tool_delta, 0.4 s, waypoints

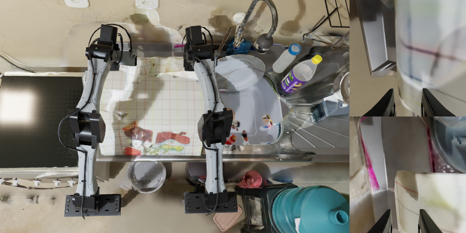R 137 1026 574, -1 90 43, 2 43 -90, 26. L -180 1030 566, -2 90 43, 2 44 -90, 27. Camera 1148, 7 95 30, 100 -7 0

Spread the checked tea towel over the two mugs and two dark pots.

R500499496501499500502 L498498494501500500502
